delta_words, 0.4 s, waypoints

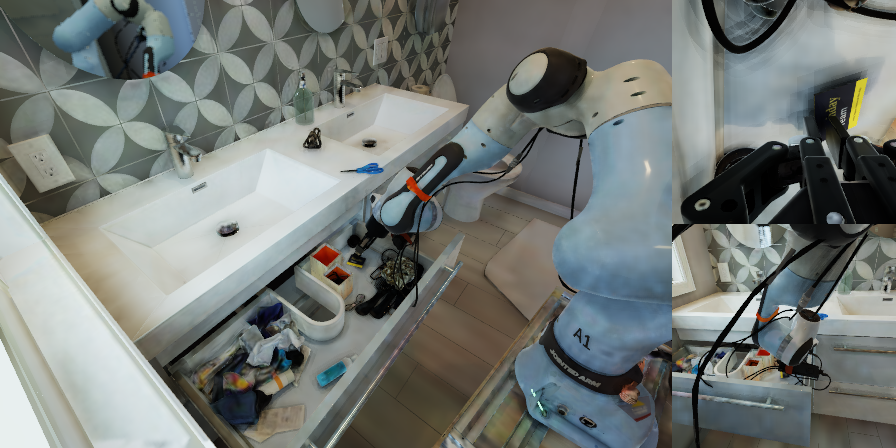R 71 759 759, -43 90 -1, -48 -24 -85, 9. Camera 520, 0 64 77, 100 0 0

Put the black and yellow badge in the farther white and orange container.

R left 1 up 89 near 18 tipaway 10 ccw 1 tipright 2 close 9
